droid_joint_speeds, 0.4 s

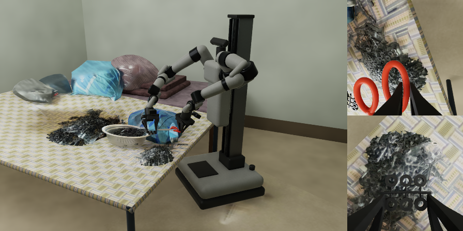R joints -53 21 -64 -91 24 39 -37, 470 87 149, 8 56 -83, 100 -8 4, 51. L joints -57 84 -74 -124 -43 -29 -39, 323 197 168, 15 -24 -96, -32 91 -28, 9. Camera 930 1693 850, -33 -88 -34, -94 35 0

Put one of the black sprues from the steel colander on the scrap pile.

[0.23, -0.19, -0.02, 0.03, 0.03, 0.20, 0.41, 0.56, 0.00, 0.22, -0.05, 0.01, 0.47, 0.33, 0.00, 1.00]
